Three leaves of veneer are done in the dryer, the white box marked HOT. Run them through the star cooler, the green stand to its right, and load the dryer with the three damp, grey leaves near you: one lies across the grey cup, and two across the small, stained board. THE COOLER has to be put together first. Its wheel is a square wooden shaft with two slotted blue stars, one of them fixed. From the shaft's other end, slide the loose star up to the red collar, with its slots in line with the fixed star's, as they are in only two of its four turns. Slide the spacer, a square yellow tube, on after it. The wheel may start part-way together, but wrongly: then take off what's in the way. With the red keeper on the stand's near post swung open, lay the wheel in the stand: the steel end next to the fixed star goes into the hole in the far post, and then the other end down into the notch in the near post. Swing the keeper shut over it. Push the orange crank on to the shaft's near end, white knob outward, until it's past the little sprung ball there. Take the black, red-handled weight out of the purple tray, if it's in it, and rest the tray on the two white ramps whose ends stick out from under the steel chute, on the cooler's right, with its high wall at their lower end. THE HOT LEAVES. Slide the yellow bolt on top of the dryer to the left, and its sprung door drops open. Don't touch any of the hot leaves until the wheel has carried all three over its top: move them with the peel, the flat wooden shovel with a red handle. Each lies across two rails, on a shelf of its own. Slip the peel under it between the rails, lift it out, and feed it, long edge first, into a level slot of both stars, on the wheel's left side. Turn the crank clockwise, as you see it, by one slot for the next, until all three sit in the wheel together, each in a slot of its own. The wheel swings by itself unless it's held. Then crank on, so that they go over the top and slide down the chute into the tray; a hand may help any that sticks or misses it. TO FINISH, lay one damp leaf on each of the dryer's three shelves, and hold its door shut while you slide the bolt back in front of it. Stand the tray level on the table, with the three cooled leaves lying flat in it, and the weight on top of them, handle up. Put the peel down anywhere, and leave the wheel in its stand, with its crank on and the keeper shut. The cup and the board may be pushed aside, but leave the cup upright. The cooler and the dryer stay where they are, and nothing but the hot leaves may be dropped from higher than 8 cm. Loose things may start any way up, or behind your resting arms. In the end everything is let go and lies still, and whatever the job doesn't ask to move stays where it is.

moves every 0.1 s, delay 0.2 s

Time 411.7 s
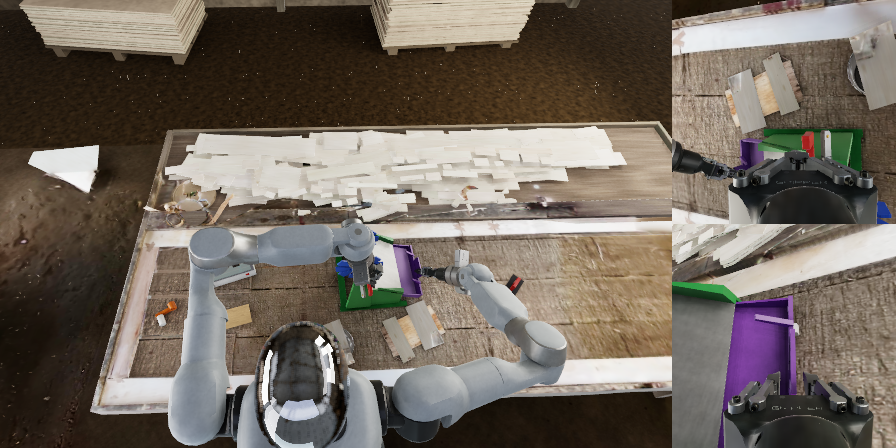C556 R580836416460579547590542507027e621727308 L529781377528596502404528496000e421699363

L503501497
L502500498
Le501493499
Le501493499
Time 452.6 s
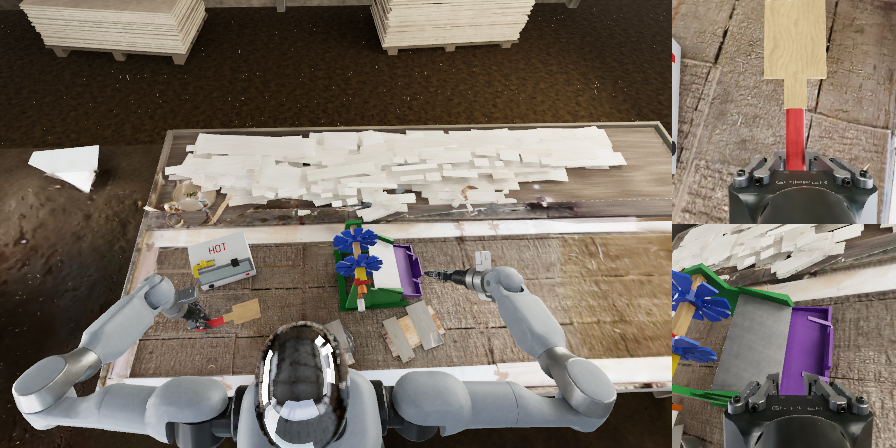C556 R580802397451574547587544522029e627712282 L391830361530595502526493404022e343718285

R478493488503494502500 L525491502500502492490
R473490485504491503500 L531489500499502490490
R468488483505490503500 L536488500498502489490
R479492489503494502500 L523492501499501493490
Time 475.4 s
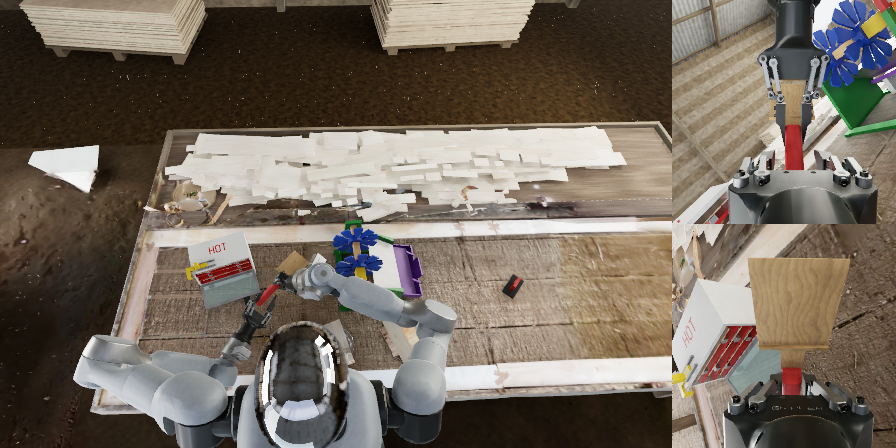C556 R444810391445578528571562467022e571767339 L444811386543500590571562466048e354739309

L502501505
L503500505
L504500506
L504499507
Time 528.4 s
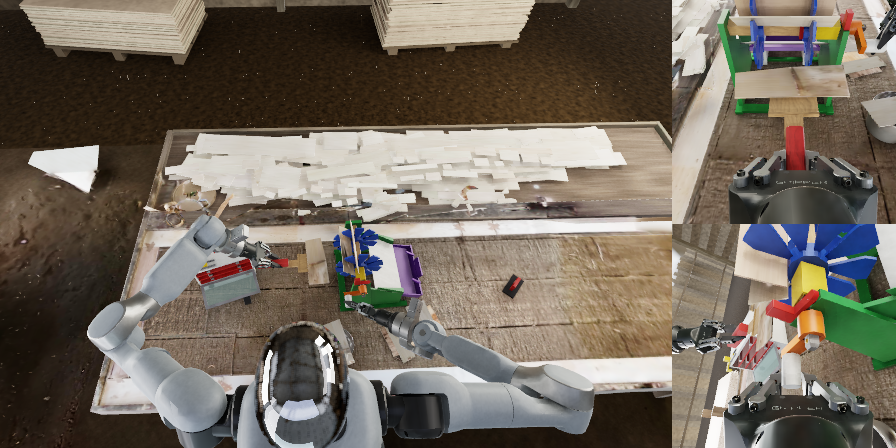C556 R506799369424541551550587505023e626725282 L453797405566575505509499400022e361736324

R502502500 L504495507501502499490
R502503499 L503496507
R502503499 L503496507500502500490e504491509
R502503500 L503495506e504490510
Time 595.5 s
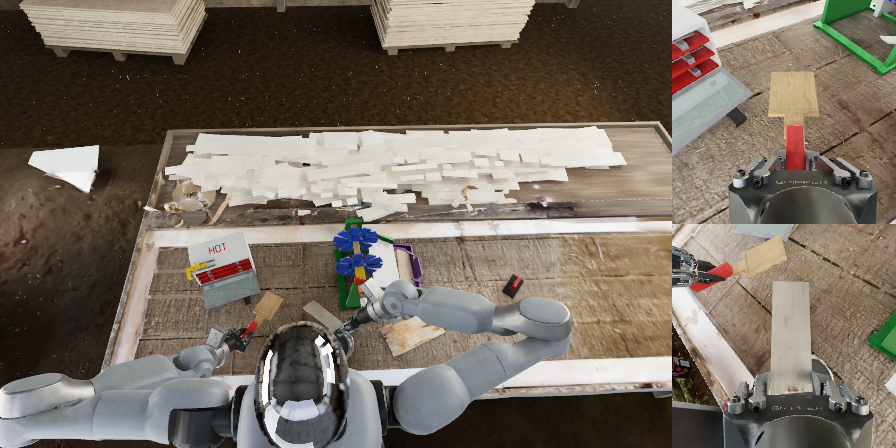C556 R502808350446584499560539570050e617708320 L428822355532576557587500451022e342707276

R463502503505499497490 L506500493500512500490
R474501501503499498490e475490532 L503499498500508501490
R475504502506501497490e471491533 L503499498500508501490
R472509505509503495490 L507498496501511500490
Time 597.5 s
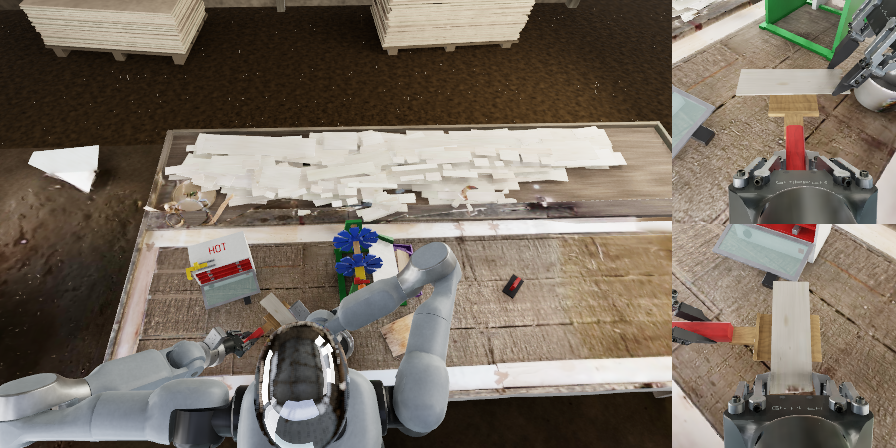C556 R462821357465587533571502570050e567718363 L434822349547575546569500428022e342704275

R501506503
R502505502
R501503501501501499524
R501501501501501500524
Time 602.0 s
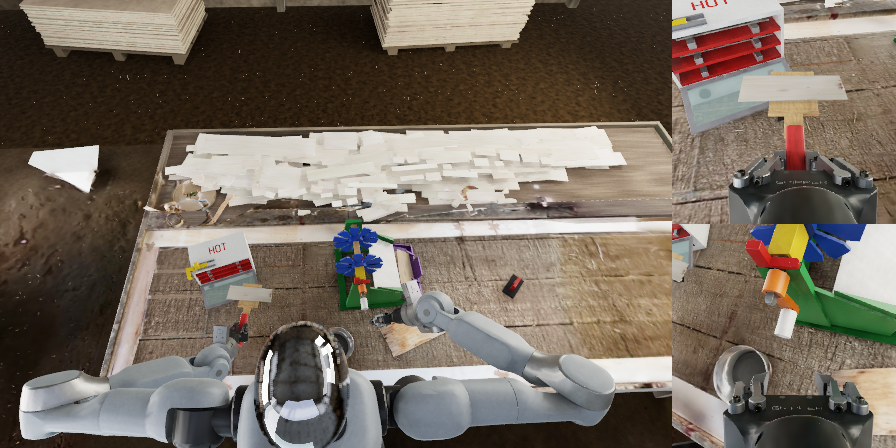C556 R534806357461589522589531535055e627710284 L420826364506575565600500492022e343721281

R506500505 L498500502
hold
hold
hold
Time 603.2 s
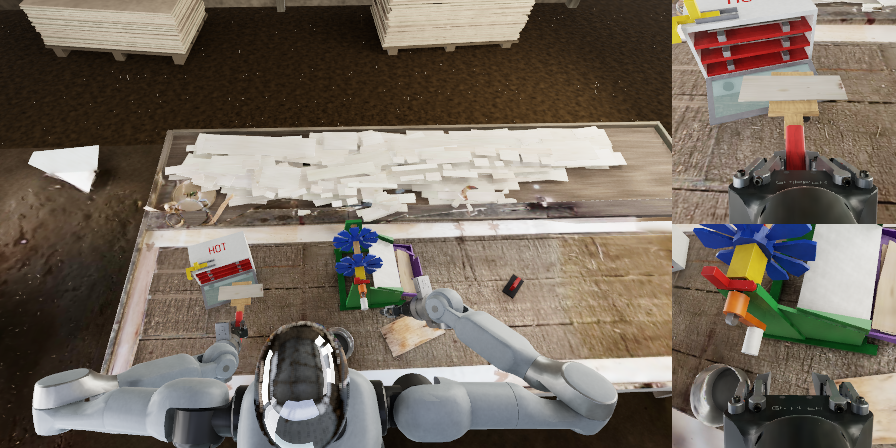C556 R542808365462588529591530529049e627711281 L415827367493575565599500510022e345729284

R526512525501505502500 L493501510501488500490
R527512527501505502500 L493501510501488500490
R521510518500503501500 L495502507500492500490
R520509518500503500500 L498500505
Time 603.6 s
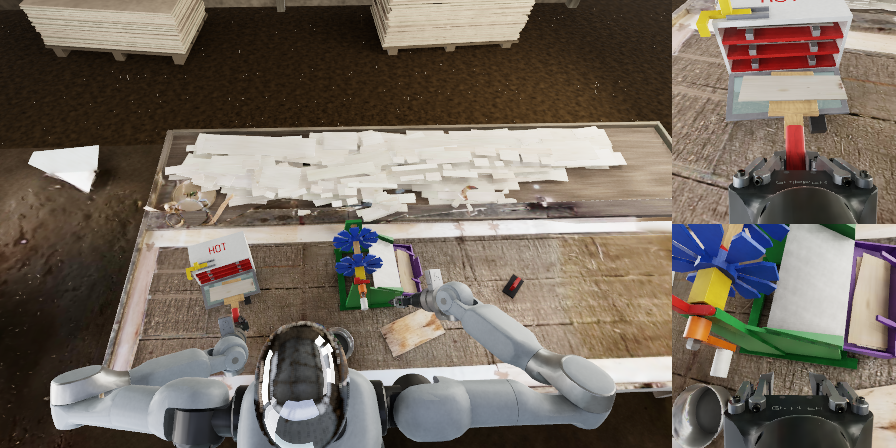C556 R551811375460586533591533524042e627709284 L412828370481575563596500529022e347737287

R522510522501504501500 L499499502
R527511527501504502500
R520510518500503501500
R521510518501504500493
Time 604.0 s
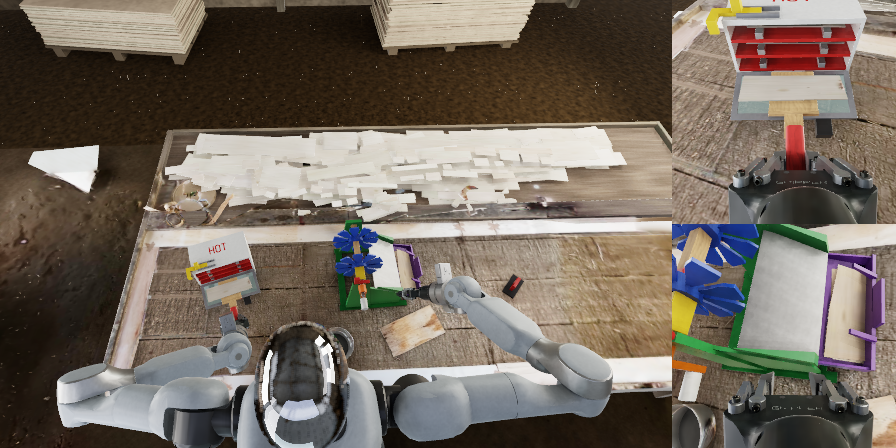C556 R559814384460584535591535521042e626706289 L411828372478575562594500533022e348740288

R521510521501504502493
R527512526501504502495
R521509519501503501500
R521509519501503501500
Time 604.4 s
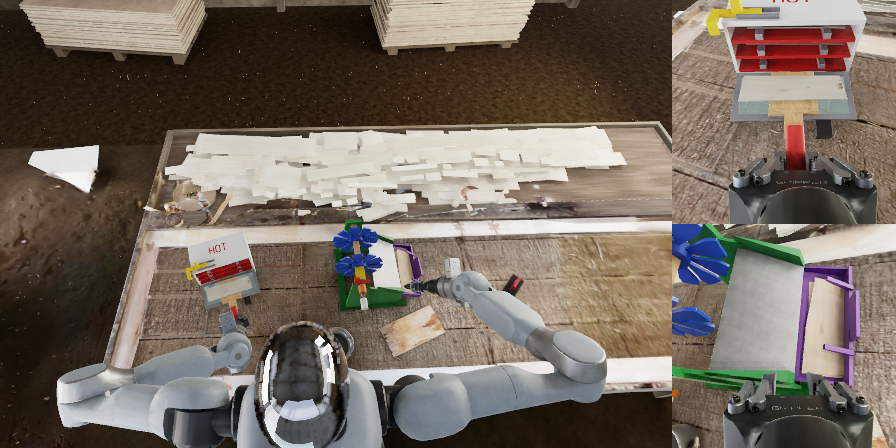C556 R566817393459583539591538517036e625704296 L411828372478575562594500533022e348740288

R522510522501504502500
R526511526501504501500
R520509519
R517507516500503500492
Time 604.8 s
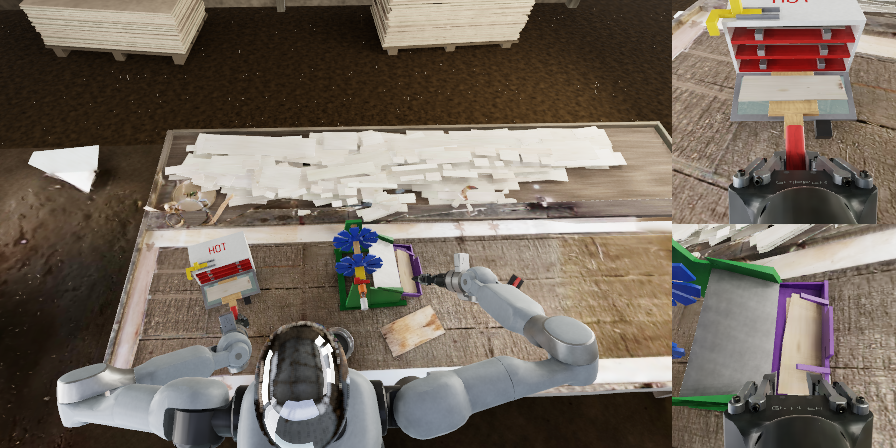C556 R574820401458581542591540513036e623702303 L411828372478575562594500533022e348740288

R515506515501503501492
R513506513501502501494
R512506511
R509504509500501500500
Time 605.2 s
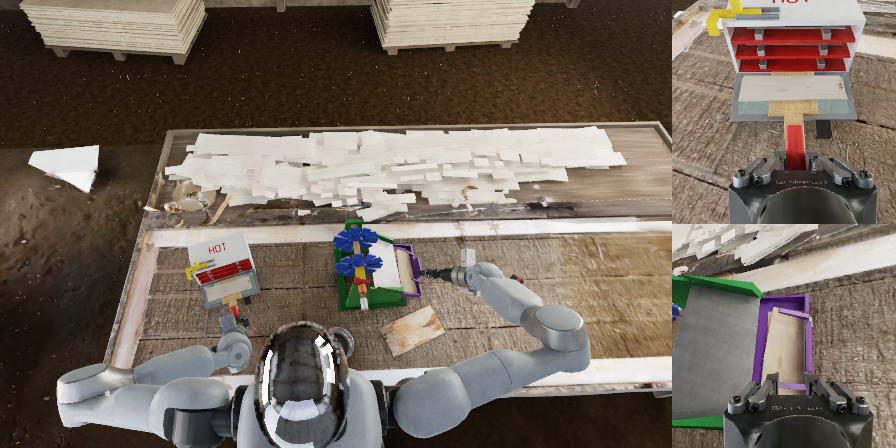C556 R581823408459580544590541510029e621702309 L411828372478575562594500533022e348740288

R507503508
R505503506501501500500
R504502505
R504502504500501501500
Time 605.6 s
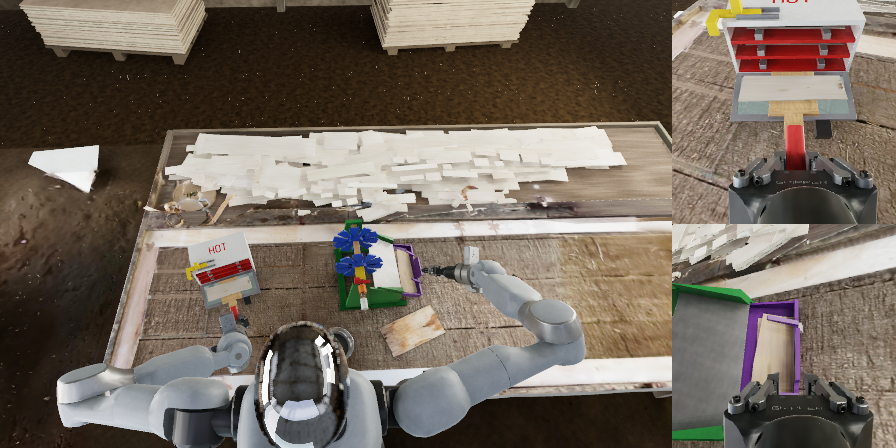C556 R584824411459579545590542509028e620703313 L411828372478575562594500533022e348740288

R504502505
R505503505
R503502503
hold
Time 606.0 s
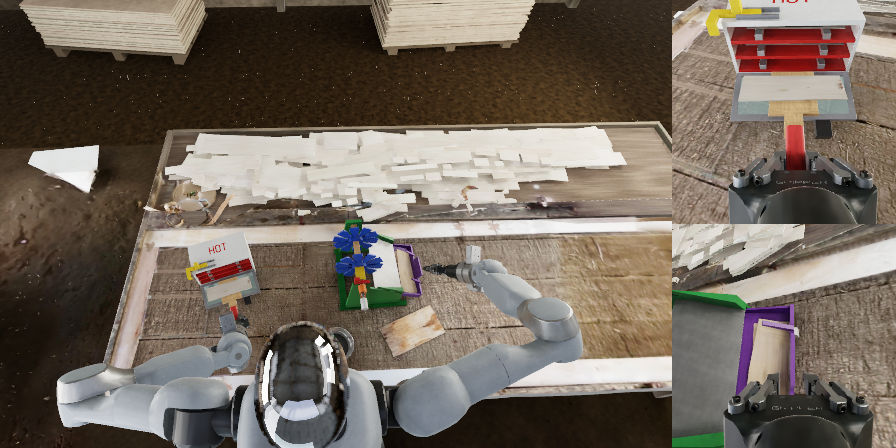C556 R586825413459579546590543508028e620704314 L411828372478575562594500533022e348740288

hold
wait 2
R494511506500501500500 L498501507
R489521513 L495501514501500499490
R486527514 L492500522
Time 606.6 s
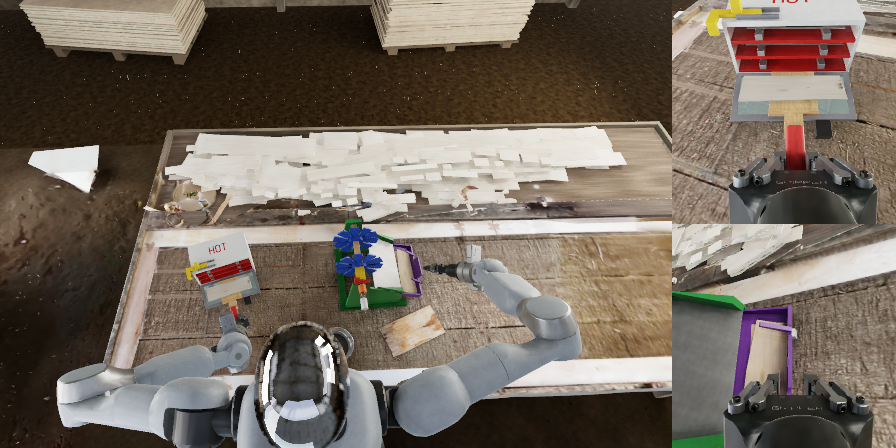C556 R586825414459579546590543508028e619704316 L411828372478575562594500533022e348740289

R488526514500500500500 L490501524
R491520511 L489500527
R494516507 L490501527
R498507505501501499472e499508502 L490500527
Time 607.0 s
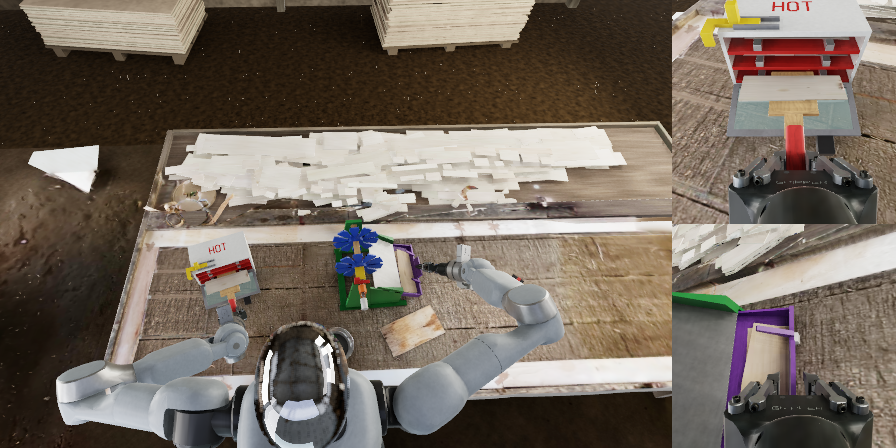C556 R581835420459578546590543507028e614708325 L408828380479575563594499533022e348739290

R500503501501500499472e501504498 L490500527
R501500500500500500482 L490500527
R501500499500500500495 L490501527e505510504
R501500499500500500495 L494503517e504510501
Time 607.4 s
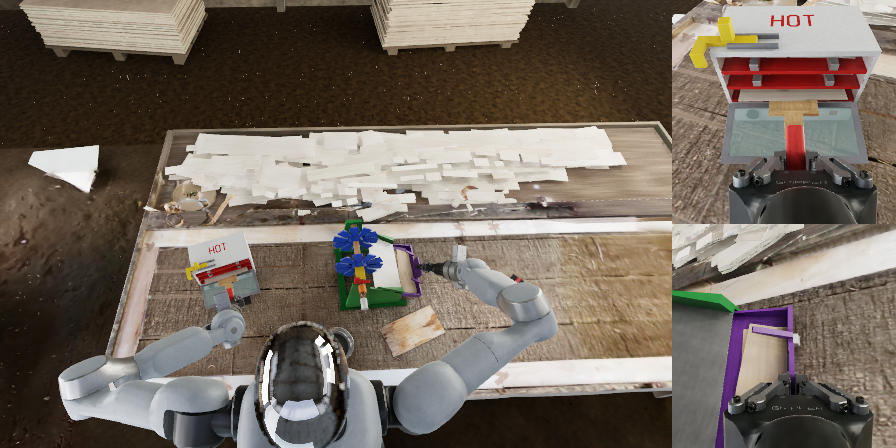C556 R579837421459578547590542507006e613711327 L404828391479575563594499533022e349740292

R500500499500500500495 L497507505
L501511498
L501510499
R500496499500500498495 L503507494
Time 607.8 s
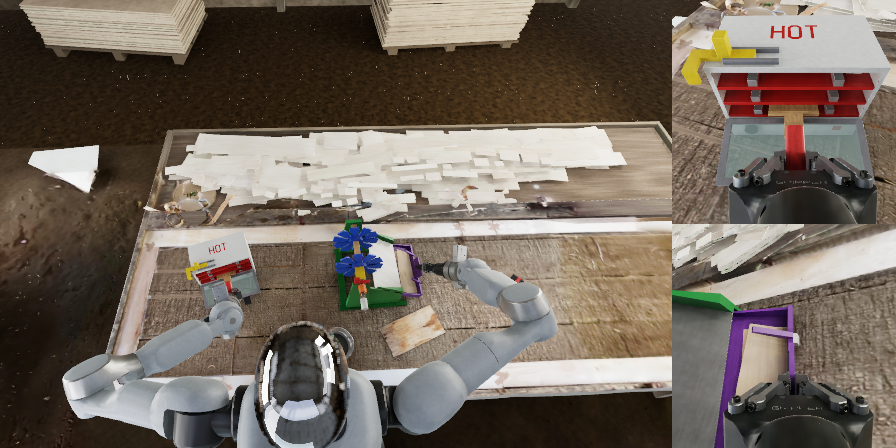C556 R580837421459578547590542507006e613711327 L402828397478574563594499533022e350743293

R499491498501501496495 L504504489
R504492499501500495495 L508503479
R509494501501500496495 L510503473
R516498503501500497495 L513504469
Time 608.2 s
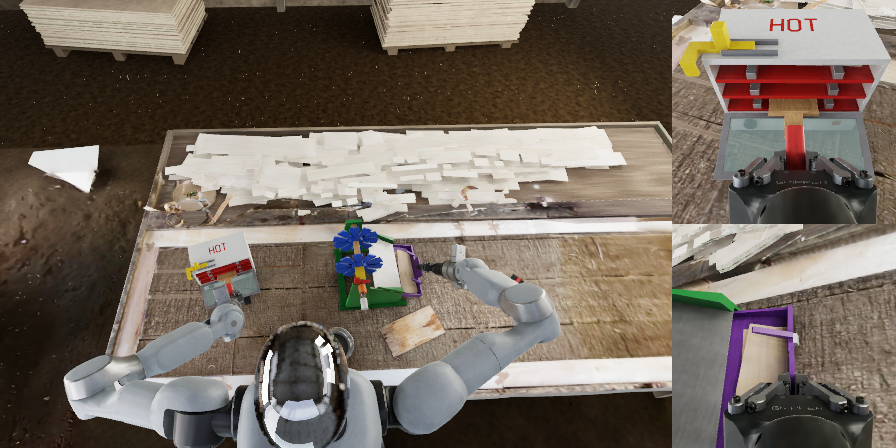C556 R580836421462580547592539507006e614710326 L403830395478574563594499533022e351743293

R518500502501500497495 L513503470
R523499503501501495495 L511502471
R522496503501501493495e505500491 L510502475
R519494503501500493495e505500491 L508502480e500503491
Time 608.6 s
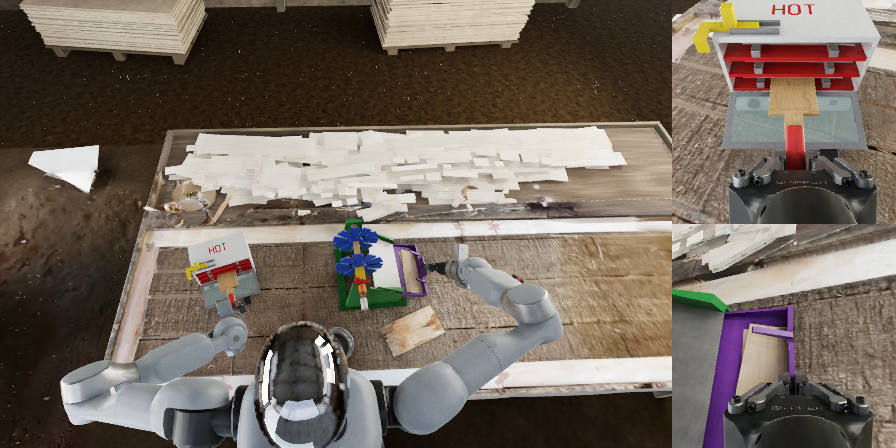C556 R585836421467581548594534508006e614708325 L407830384478574563594499534022e350742289

R511492503501500495495 L507502484e501504492
R508492503501500496495 L506502487
R507491503501500497495 L506502490
R507493502501501497495 L505502491
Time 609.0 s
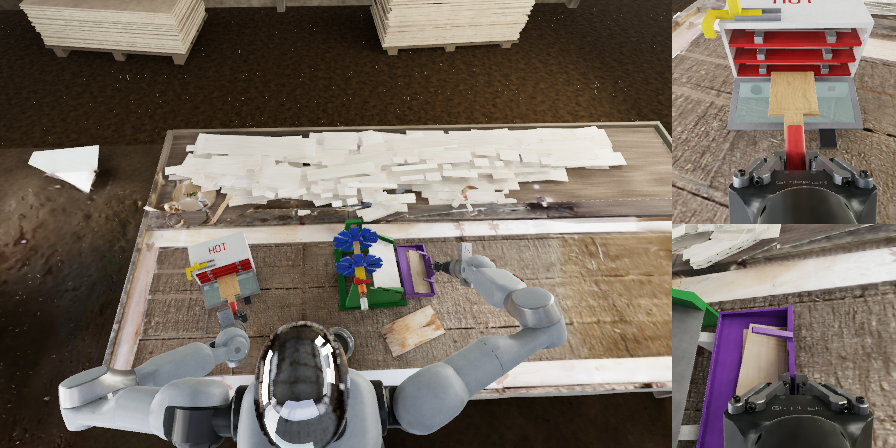C556 R592835421475584548597525508006e616708323 L409830377478574563594500533022e349742287

R506494502501501497495 L504502492
R504494502501500497495 L503502492
R505494502 L503503492
R505494501501500498495 L502503492
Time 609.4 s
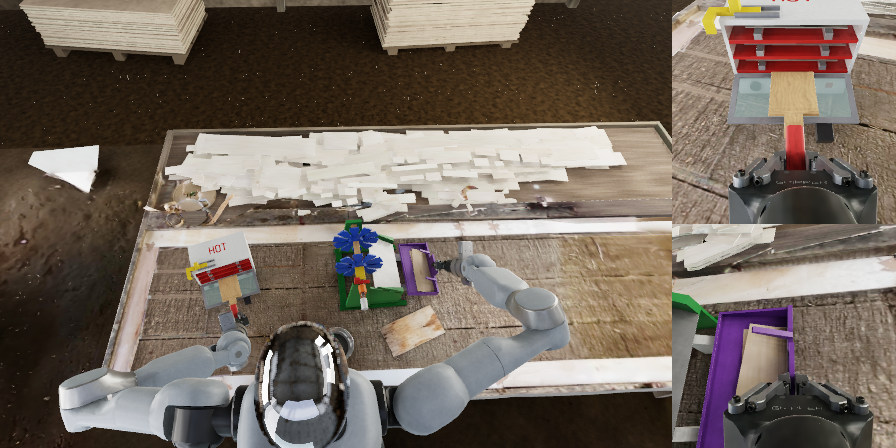C556 R595833422479585549598520507006e616706321 L410830374478574563594499533022e349742286

R504495501 L502502494
R501496501 L502502495
R500498502 L501502497
R501498501 L500502497
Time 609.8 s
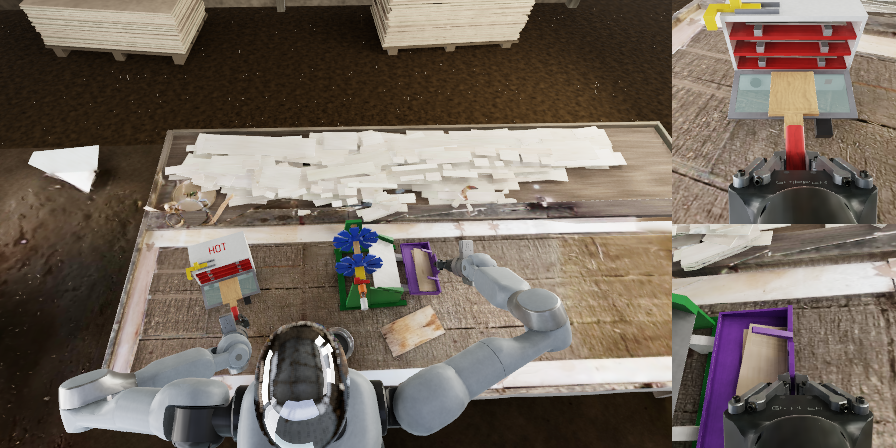C556 R596832422481585549598518507006e617706321 L411830373478574563594499533022e349742286

R501498501 L500502497
R501498501 L501502497
R501498502 L501502498
R501498502 L501502498
L501502498
L501502498
L501502498
L501502498
L501502498
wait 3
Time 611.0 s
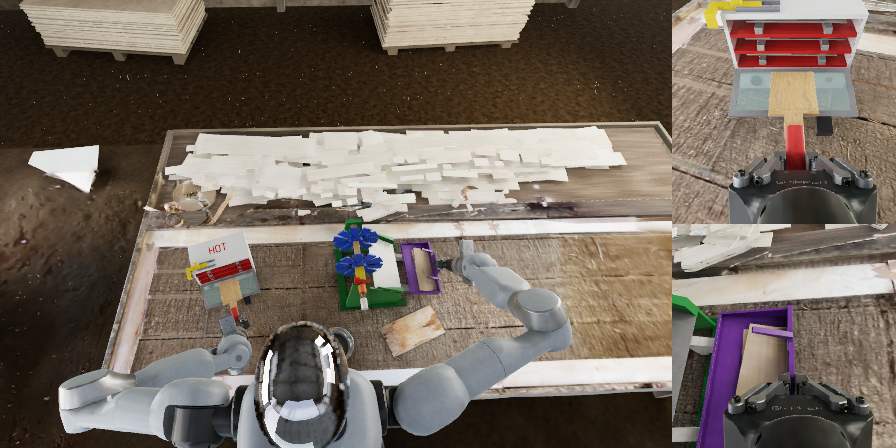C556 R597831422481585549598518507006e617705320 L411830372478575563594499533022e349742285

hold
R515501497500505498495 L487496495500499500490
R530501494499510497495 L474493490500497500490
R537502492499512497495 L466490488500496500490
R525502494499508498495 L479492492
R526502494499508498495 L478492492500498500490
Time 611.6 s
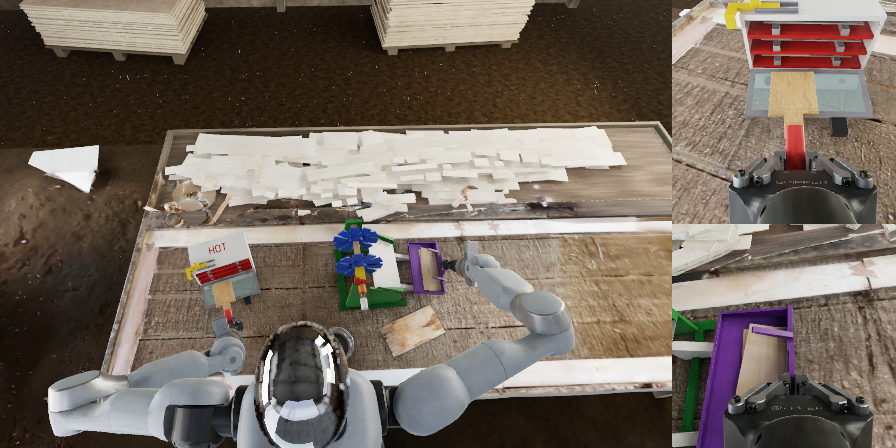C556 R604831421488586550599515499006e618706318 L404829369477575562593499536022e346735283

R532502493499511497495e506507487 L474491489500497499490
R539502492499513497495e507508485 L466490488500497500490
R525503493499509499495 L478493492
R526503494499508498495 L477498492500497501490
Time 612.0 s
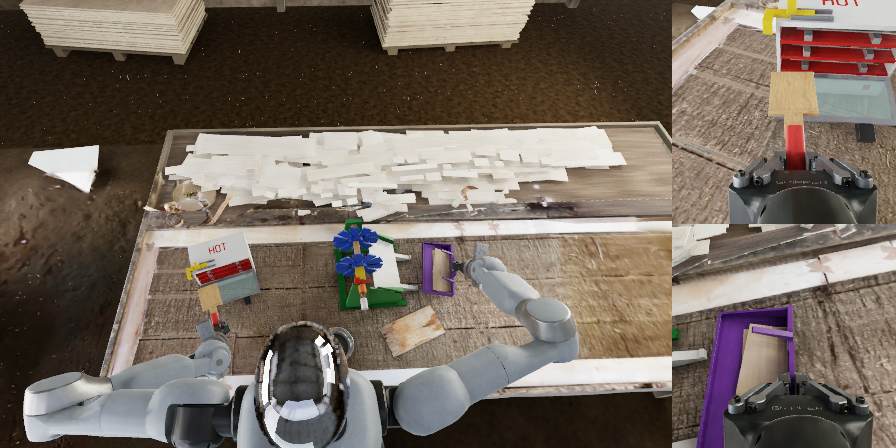C556 R616832419498586550598511485006e620707314 L394826365475575561592498540022e343723280

R532503493499510497495 L473502489500496500490
R539503491499512496495 L465505487500496500490
R528502493499509498495 L474504491500497501490
R526502494499509498495 L478512494499497501490
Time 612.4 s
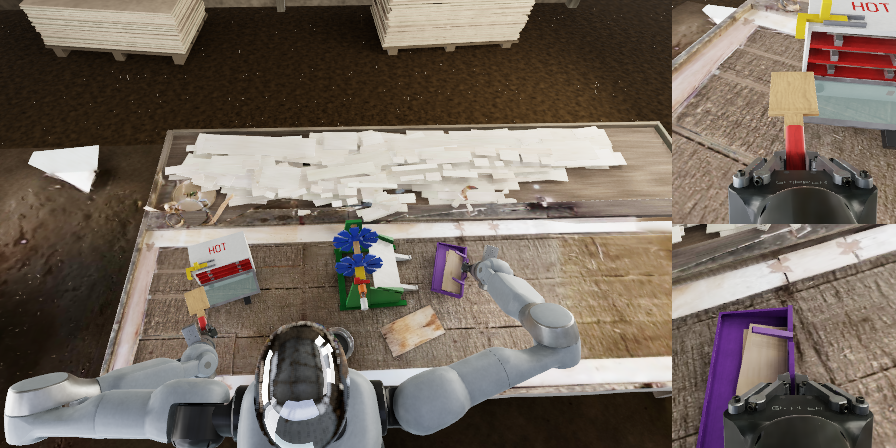C556 R626832417506587549596509473006e621708312 L385825362473575560590498543022e342713278

R532502493499511497495 L479521495500496501490
R537503492499511496495e502508495 L475526494500495501490
R528502494500508497495e502508495 L483520495499497501490
R522506494500507498495 L486517498500498501490
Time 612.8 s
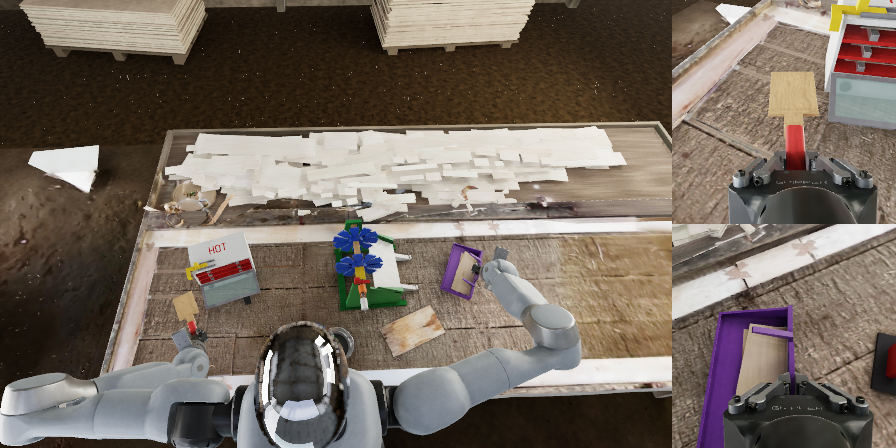C556 R639833414518587546591504458006e621709311 L375831359469575559588498548022e342710278

R519508495499507499495 L491518499500498500490
R518508496499506499495 L491518497
R515506498499504498495 L492514499500498501490
R512506497499503498495 L493511499
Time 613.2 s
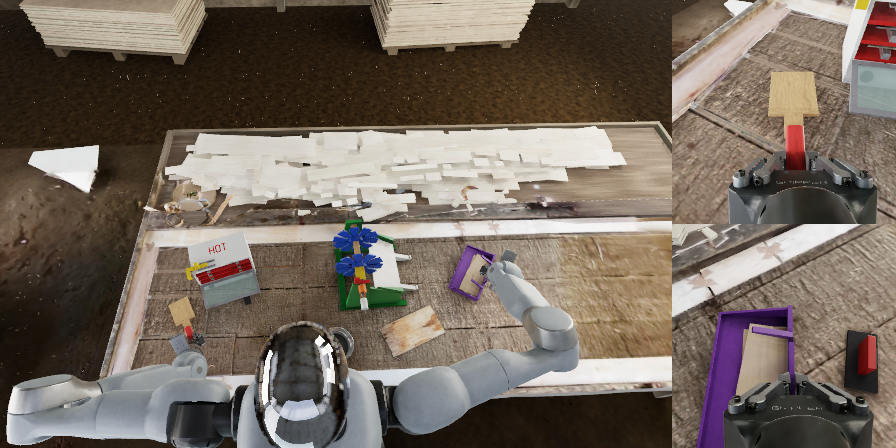C556 R648835413524587544586502449006e621711311 L370839358467575558586499550022e342715278

R508505498500503499495 L496509499
R504506498 L497507499
R501507499 L499506500
R500507500 L499506500
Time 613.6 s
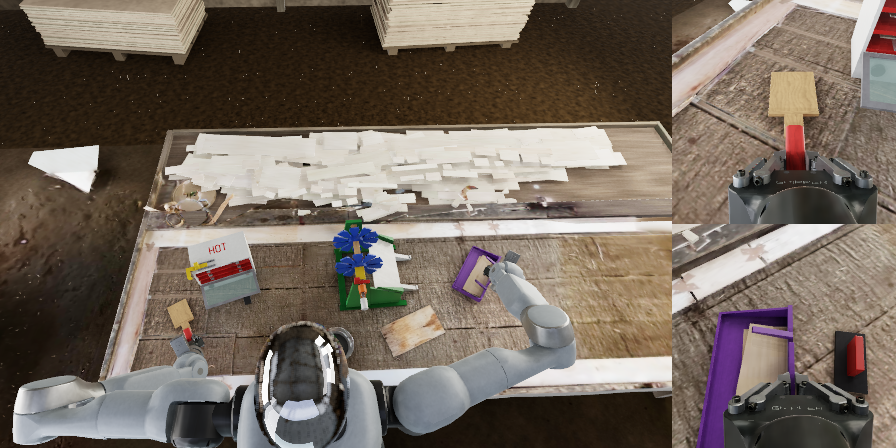C556 R653836412527586542583501445006e621712313 L368843358466575557586499552022e343719278

R500507500 L499505500
R500507499 L499506500
R499507499 L499504500
R499504499499499500523 L499502500500500500528
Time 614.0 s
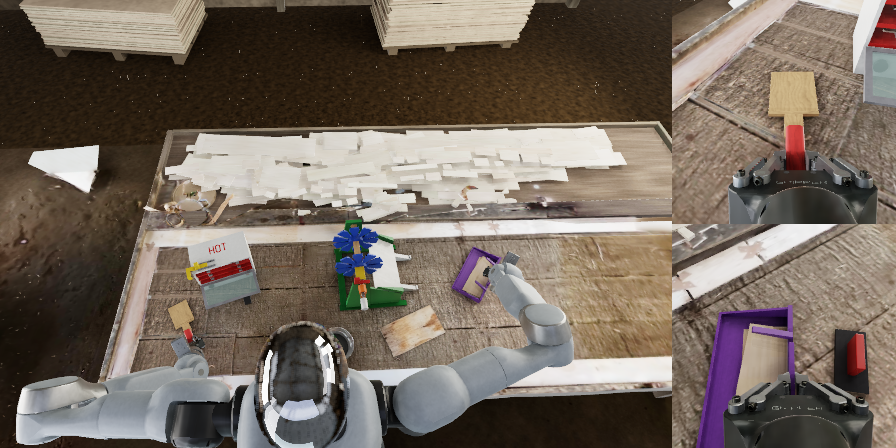C556 R653839412528586542583501444006e620713314 L368845357466575557586499552022e343720278

R500502499499499500523 L499501500500500500528e500503495
R500502499499500500518 L499501500500500500524e500503495
R499503498499500500506 L500501500500500500508
R499503498
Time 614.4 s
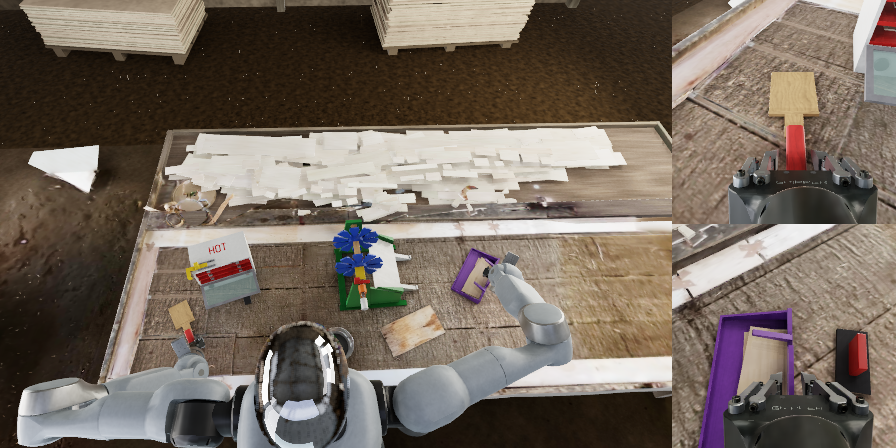C556 R653839412527586543583501445022e620713315 L368846358466575557586499552040e343721278

R499503497
R499503497
R499503497
R499503497
R499503497
R499503498
R499503498
R499502499
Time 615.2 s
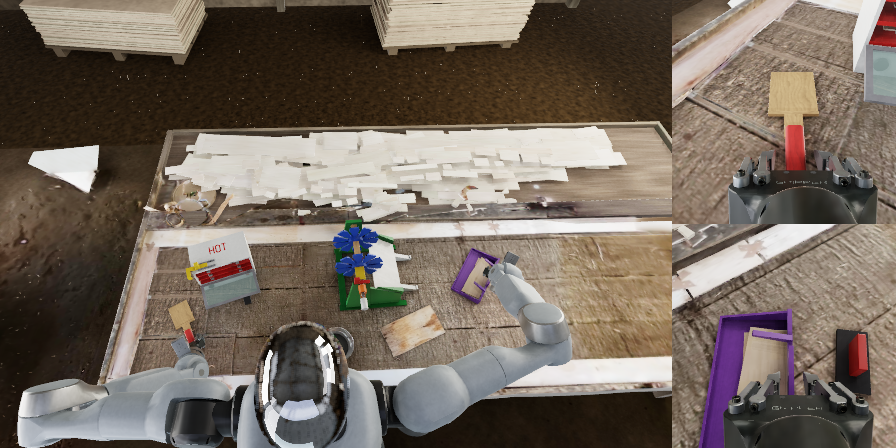C556 R653839412527586542583501445027e620713315 L368846358466574557586499552048e343722277

R500501499
hold
R496488493 L505487490
R492474486 L512474480
R501468487501502502500 L519469490503503504500
R511472489501504503500 L522472504506506508500
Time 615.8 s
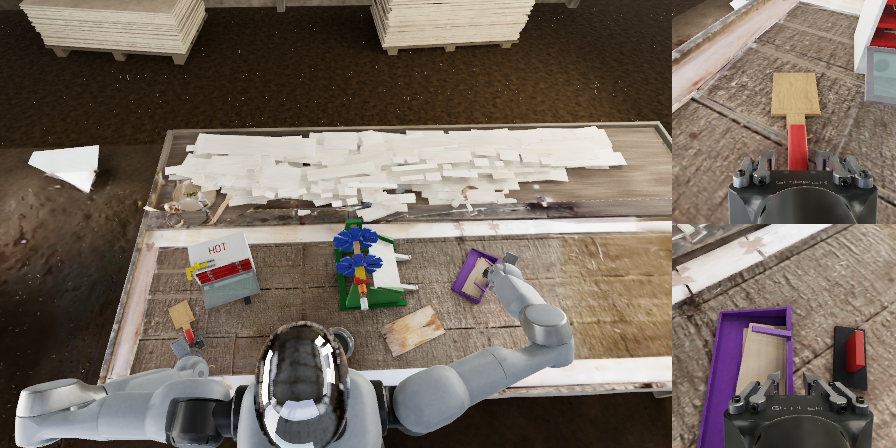C556 R652837410528587541583499445027e621712312 L369843355465574557585500552048e343720277

R527481493501506503506 L518481513508506509506
R535489496501507504506 L514488516507505509506
R533493497500506502505 L509494514505504507500
R532500491500505497505 L507496517506504508500
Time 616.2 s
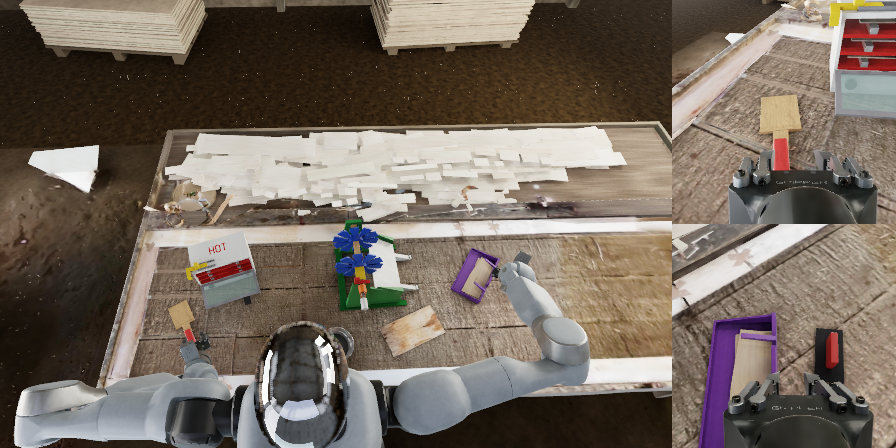C556 R657828406526588540580503440030e624710304 L375833357461565566589506546051e343722277

R528507487501504495500e501507495 L507498520507505510500
R524509485500504495500e502507494 L507501516506504508500
R514504490500503498500 L505504516506504508506e509530493
R503499499 L506507518507505509506e512533492
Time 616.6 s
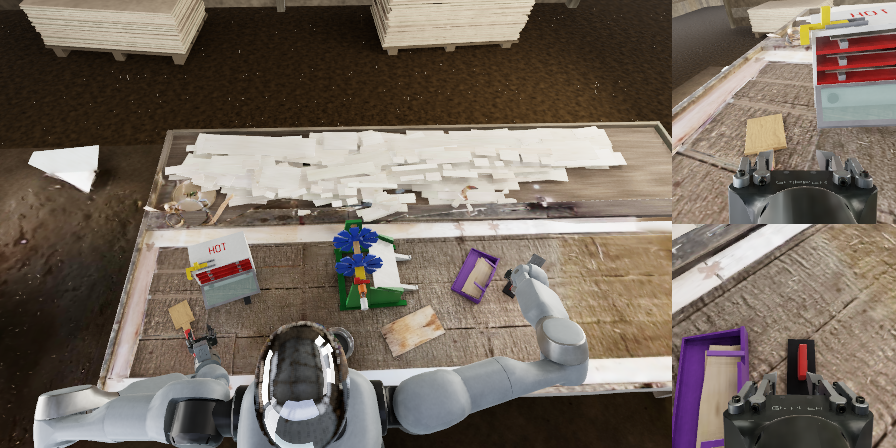C556 R669829402532587538576501435036e624711304 L379832363459554574590513541053e346733276

R501498501 L504509514506503508505
L502507512504502507505
L503506511503503505500
L502504510503502504500
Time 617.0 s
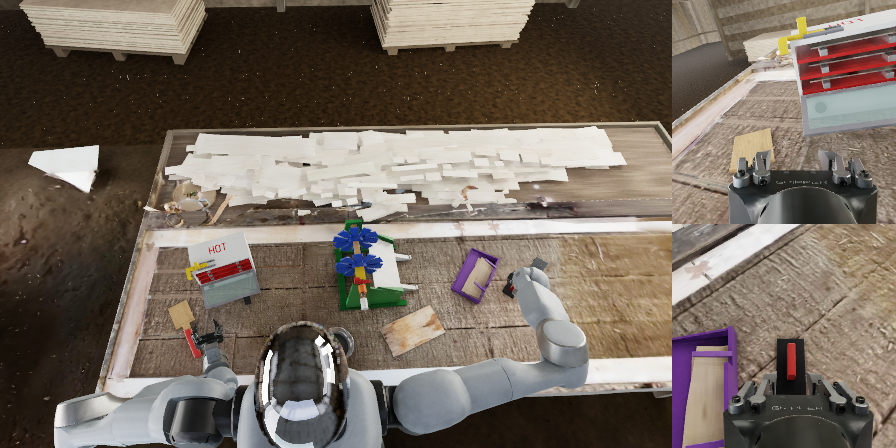C556 R671830401533587538575500434036e624711303 L382835369458543580591520537059e350745274

L501503507503502503500
L502502507503502503500e506511493
L502502507502502503500e506511492
L502503505
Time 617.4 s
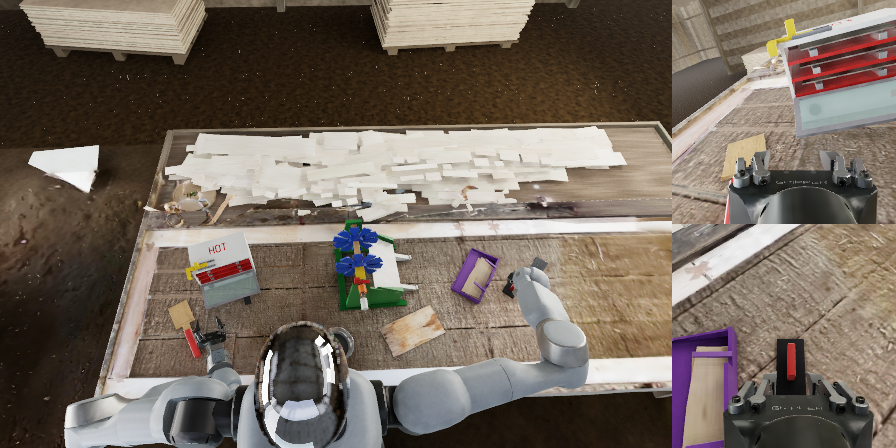C556 R671830401533587538575500434036e624711303 L383837372458537583591524535062e352750274

L501502506502501502500
L502500506502501502500
L501500503
L500498503
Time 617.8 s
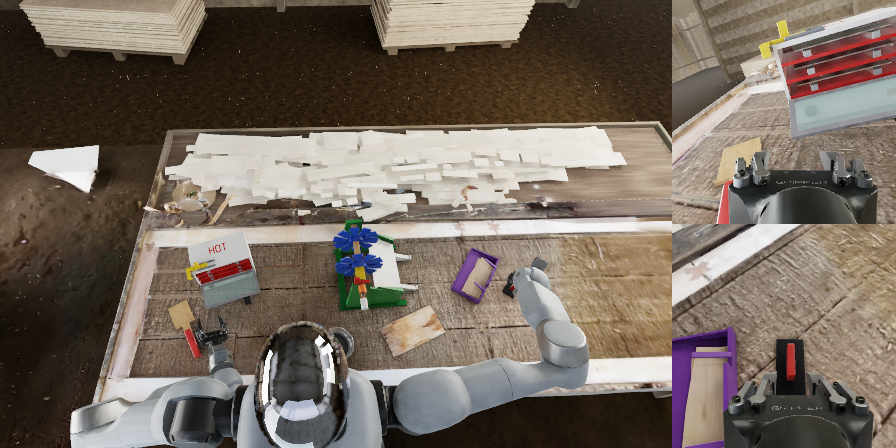C556 R671830401533586538575500434036e624711303 L384838374458534584590526534062e354754272

L501498502
L501498502
L501498502
L501498502
L501498502
L501498502
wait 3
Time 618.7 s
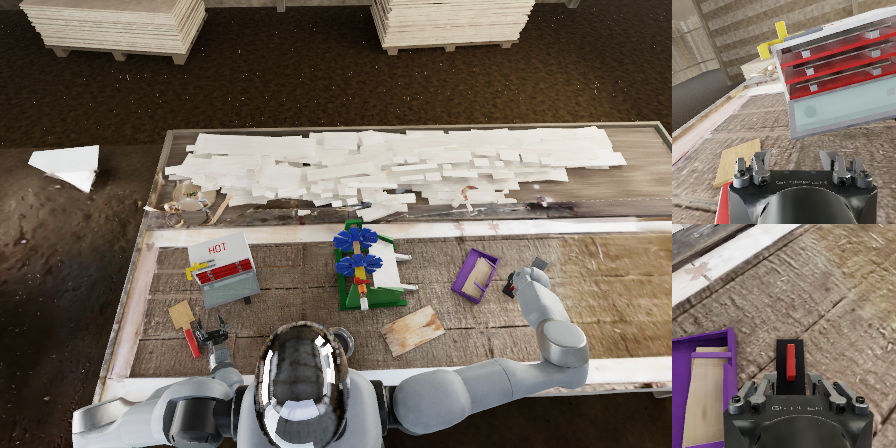C556 R671830401533586538575500434036e624712303 L384838375458534584590527534062e355754273

hold
R506513505 L495503510
R511526510500499501500 L491507519
R513533510 L486507525
R516532508 L486507524501500501500
R513525507 L491491513e499498497
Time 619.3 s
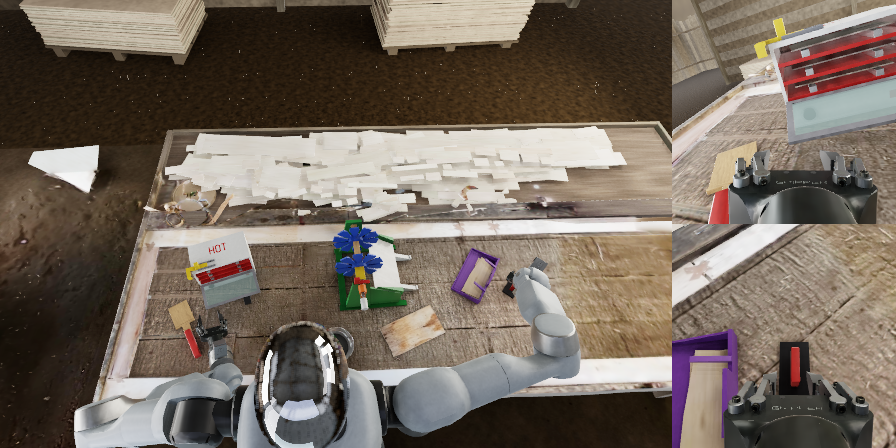C556 R673835404531587539576502435036e622714309 L383840379459534585591526533062e355755274

R510519505 L496477501e493487493
R506510502499500500464 L500468498
R502504500499500500464 L500465501
R500501500500500500474 L499465506
